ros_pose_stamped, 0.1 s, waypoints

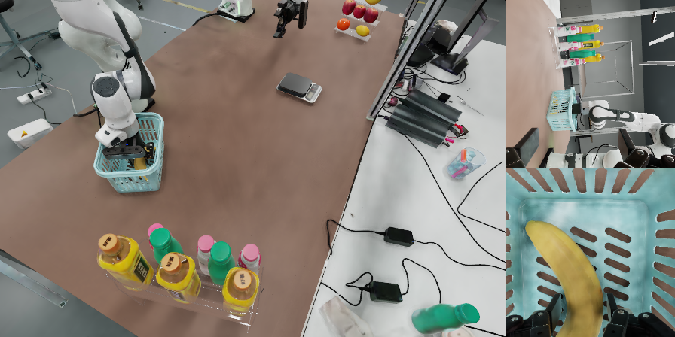R 242 -755 27, 0 0 -100, -82 -57 0, 53. L 439 0 275, 4 -100 0, -9 0 100, 87. Camera 855 -1140 881, -21 54 -81, 89 45 7
right_pose: {position: {x: 0.2424, y: -0.7545, z: 0.0267}, orientation: {x: 0.887, y: -0.461, z: 0.001, w: 0.000}}
right_gripper: {position: 0.0535}
left_pose: {position: {x: 0.4389, y: -0.0004, z: 0.2754}, orientation: {x: 0.707, y: -0.019, z: 0.044, w: 0.705}}
left_gripper: {position: 0.0874}

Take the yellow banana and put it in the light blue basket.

right_pose: {position: {x: 0.2406, y: -0.7534, z: 0.0636}, orientation: {x: 0.888, y: -0.460, z: 0.000, w: 0.000}}
right_gripper: {position: 0.0529}
left_pose: {position: {x: 0.4391, y: -0.0002, z: 0.2755}, orientation: {x: 0.705, y: -0.020, z: 0.041, w: 0.708}}
left_gripper: {position: 0.0876}
